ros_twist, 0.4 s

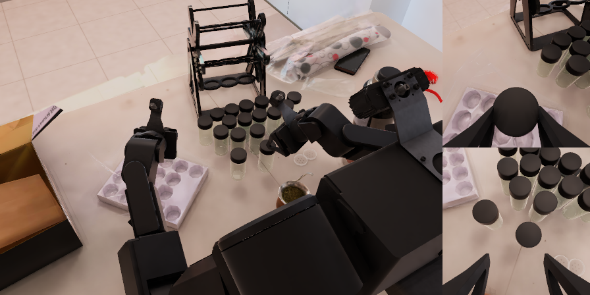R 390 -85 171, 57 20 -79, 34 -94 1, 56. L 534 165 172, 66 -47 -59, -58 -81 -1, 42. Camera -118 344 897, 58 -30 -76, -47 -88 0

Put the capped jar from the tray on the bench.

right_twist: {linear: {x: 0.000, y: 0.000, z: 0.000}, angular: {x: 0.00, y: 0.00, z: 0.00}}
right_gripper: {position: 0.058}
left_twist: {linear: {x: -0.095, y: -0.071, z: -0.015}, angular: {x: -0.01, y: 0.00, z: 0.20}}
left_gripper: {position: 0.000}
